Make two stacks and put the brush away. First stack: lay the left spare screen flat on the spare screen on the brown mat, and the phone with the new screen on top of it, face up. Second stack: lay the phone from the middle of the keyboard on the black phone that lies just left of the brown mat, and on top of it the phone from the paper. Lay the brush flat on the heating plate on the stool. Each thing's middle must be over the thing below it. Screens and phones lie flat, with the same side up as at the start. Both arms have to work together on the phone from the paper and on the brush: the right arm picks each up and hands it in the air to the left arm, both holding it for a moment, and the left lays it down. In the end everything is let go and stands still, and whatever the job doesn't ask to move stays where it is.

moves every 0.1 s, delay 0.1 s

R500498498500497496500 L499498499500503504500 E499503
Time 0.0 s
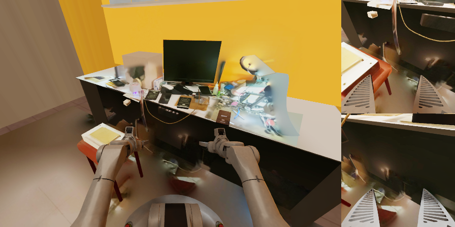C534 R564665410494562578600506503119e553606264 L448665412493564576600504506119e438606265 E500533

R500497496499494492500 L499497497499506508500
R500493489498485483500 L495493494498514518500
R501490485497479475500 L492490491497521525500
R506486479496473467500 L484485489496527533500
R507481476495469463500 L479480488495530538500
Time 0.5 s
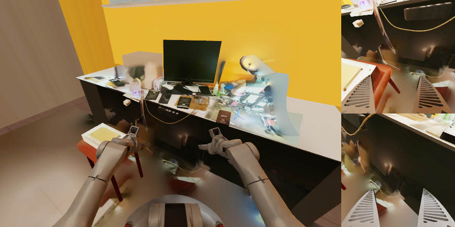C533 R561659404491566575594480529119e568603262 L450658407494565576593530481119e427597265 E500533

R512475475495467462500 L474475488494532539500
R514471476494466462500 L471471489494533538500
R515468477494465463500 L468466492494533538500
R517463482494465465500 L470464495494534537500
R515460486495464467500 L473458499495536534500
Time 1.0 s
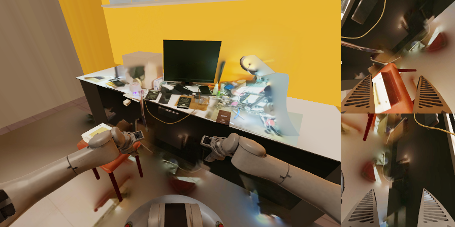C534 R559655388494580559531445578119e605591270 L444655399496573568529566431119e397573282 E500533

R511455490495463469500e539440523 L476457500494538532500
R506457489494461471500e529449513 L480461498493539530500
R502464483493459472500 L483464496493540529500
R501466482492458473500 L484469493492541528500
R501469480491457474500 L483472492491542527500
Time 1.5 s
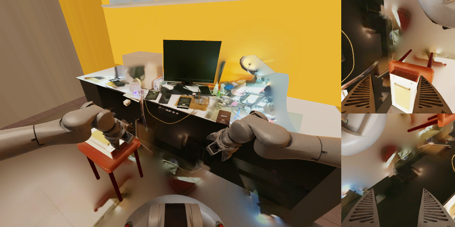C534 R560639377502589545446463575119e623564280 L437639395500581559444548433119e386544287 E500533

R500470479491457477500 L483471492490542525500
R500472477490458479500 L483471490489543524500
R501472479490467485500 L483470491489537519500
R499471482491475490500 L484469490489531514500
R498471482491487495500 L488469491489517507500
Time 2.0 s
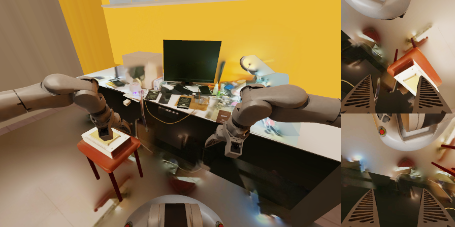C534 R558628363506595530403499524119e626550286 L431628389502591542403512480119e386531289 E500533

R498463489493496498500 L489472493490506502500
R498459495494500500500 L490473495491501500500
R498460494494501501500 L489474495491499499500e510468515
R499466492494502500500 L490473498492498499500e513460515
R498469492494502500500 L490463506495498499500
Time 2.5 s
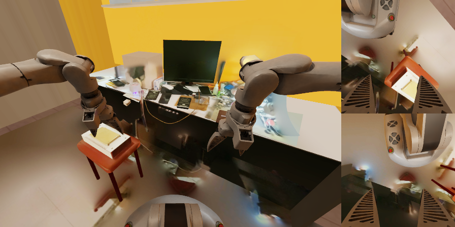C534 R557616351506599511402504518119e625531292 L425620381502598521401505487119e390522296 E500533

R498474496495501500500 L494467507496499499500
R499480497496500500500 L495476504497499500500
R500487497497500500500 L497483504498500500500
R501491498 L498487503
R501495499e499487499 L499494501
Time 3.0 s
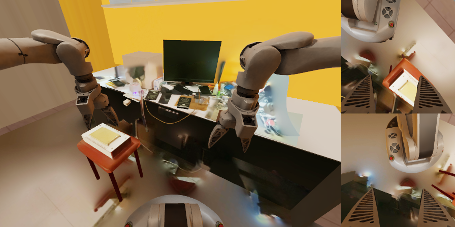C534 R556607348506600502402505519119e623520295 L422609382503599514401505484119e396509302 E500533

R501498499e499489500 L500497500e504492501
R498496503 Le503493502
R499498501 L501494504
L500498502
hold
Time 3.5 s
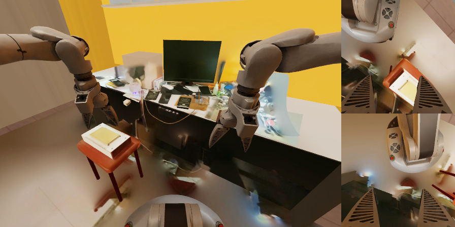C534 R556606348506600502402506518119e623517294 L422608382503599513401506485119e397507302 E500533

hold
hold
B505500498
B510500496
B515500495
B519501495
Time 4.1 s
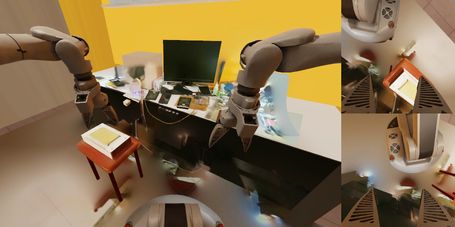C534 R556606348506600502402506519119e623517295 L422608383503599513401505485119e397507302 E500533

B521501495
B521501495
B522501495
B522501495
B522501495
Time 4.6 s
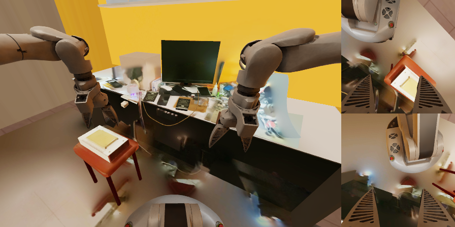C532 R555602344506600502402506519119e622512290 L421604379503599513401505485119e395503299 E500533

B522501495
B522501495
B521501495
B521501495
B521501495
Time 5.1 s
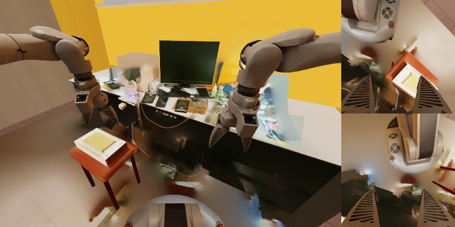C533 R552601347506600502402506519119e619511293 L418602382503599514401505485119e392501302 E500533

B522501495
B522501495
B522501495
B522501495
B522500495
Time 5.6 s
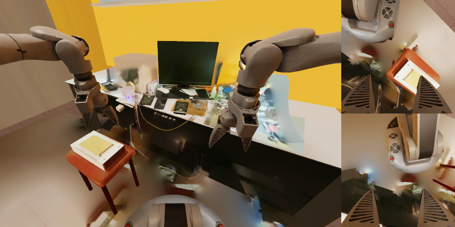C533 R556600349506600502402506518119e623510295 L421602383503599514401505484119e396500302 E500533

B522500494
B522500494
B522500495
B522500495
B522500495
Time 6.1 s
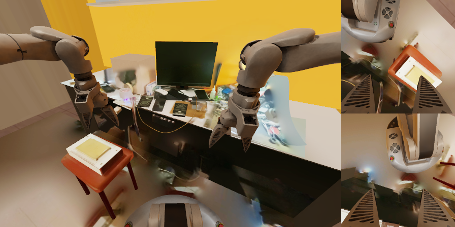C533 R557601349506600502402506518119e625512296 L423603382503599514401505484119e398502302 E500533

B522500495
B521499495
B521499495
B521499495
B522499495
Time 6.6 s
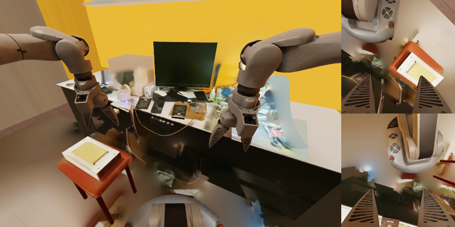C533 R556603347506600502402506517119e624513294 L422605380503599514402505483119e398504299 E500533

B522499495
B522499494
B522499495
B522499495
B522499495
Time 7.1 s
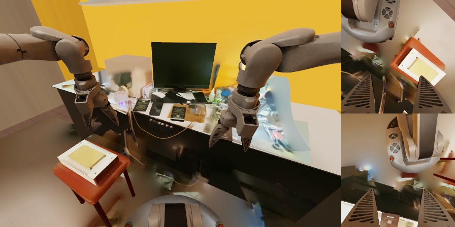C533 R554601344506600502402506519119e621511290 L420603379503599514401505485119e394502299 E500533

B522499495
B522499495
B522498494
B522498494
B522498495
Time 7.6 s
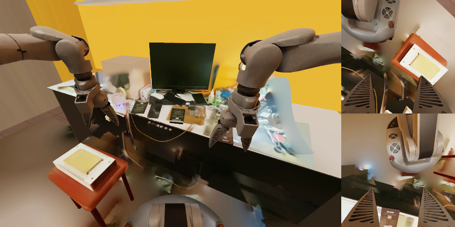C534 R556604351506600502402506518119e623514298 L421606385503599514401505484119e397504305 E500533

B522499495
B522499495
B522499495
B522499495
B522499495
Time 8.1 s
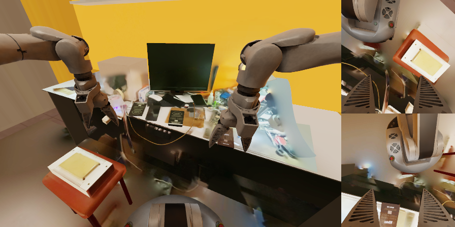C533 R558602347506600502402506519119e625512293 L423604382503599514401505485119e398503301 E500533

B522499495
B522499495
B522499495
B522499494
B522498494
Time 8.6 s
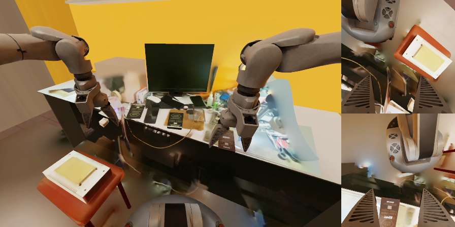C533 R555601347506600502402506519119e622512294 L421603382503599514401505484119e396502301 E500533

B522498495
B522498495
B522499495
B522499495
B522499495
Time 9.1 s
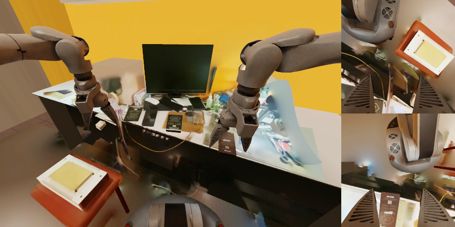C533 R552605346506600502402506519119e619515292 L418607381503599514401505485119e393505301 E500533

B522499495
B522499495
B522499495
B522499495
B522499495
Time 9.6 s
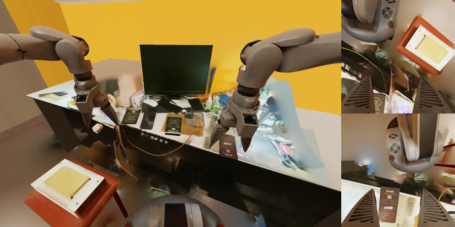C533 R556602346506600502402506519119e623512292 L422604382503599514401505485119e397502302 E500533

B522499494
B522499495
B522499495
B522499495
B522499495
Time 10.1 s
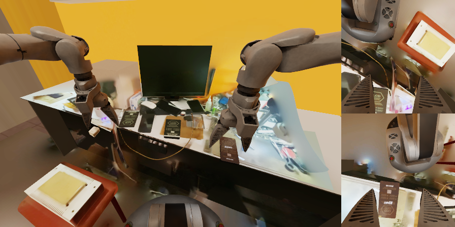C533 R556603345506600502402506519119e622513291 L421605380503599514401505485119e396503300 E500533

B522498495
B522498495
B522498495
B522499495
B522499494
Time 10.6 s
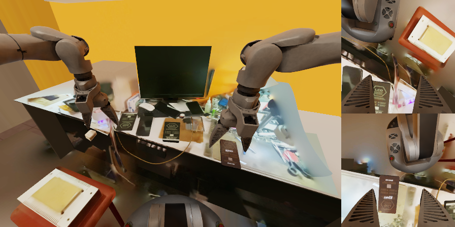C533 R555601346506600502402506519119e622511292 L421603381503599514401505485119e395501301 E500533

B522499494
B522499495
B522499495
B522499495
B522499495
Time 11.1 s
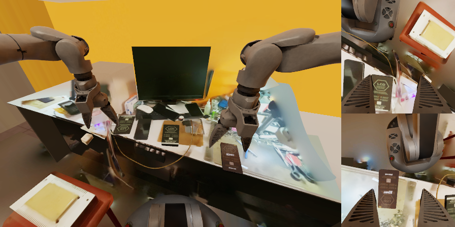C533 R556602342506600502402506520119e623512288 L423604379504599513401505486119e396502299 E500533

B522499495
B522499495
B522499495
B522499495
B522499495
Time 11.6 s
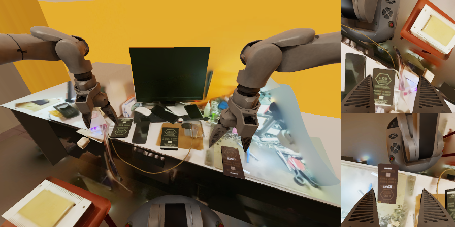C533 R555603348506600502402506519119e622513294 L420605383503599514401505485119e395503302 E500533

B522499494
B522499494
B522499495
B522499495
B522499495
